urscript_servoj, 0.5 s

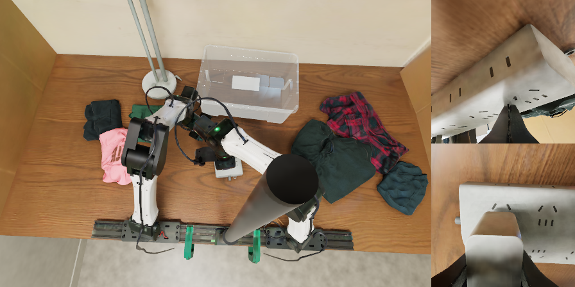R joints 47 112 88 -68 3 -52, 251 5 86, 0 -8 -100, 99 17 -1, 30. L joints -14 123 84 -48 45 -69, 365 42 46, -13 -70 -70, 84 -46 30, 0. Camera -15 31 935, 36 1 -93, 5 -100 1
servoj([0.8279, 1.9483, 1.5340, -1.1954, 0.0562, -0.9146]) # right
rq_move(174) # right
servoj([-0.2494, 2.1488, 1.4703, -0.8302, 0.7924, -1.1961]) # left
rq_move(255) # left

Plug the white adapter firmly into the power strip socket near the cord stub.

servoj([0.8194, 1.9238, 1.5197, -1.1885, 0.0514, -0.9192]) # right
rq_move(255) # right
servoj([-0.2514, 2.1907, 1.4489, -0.8344, 0.7374, -1.2078]) # left
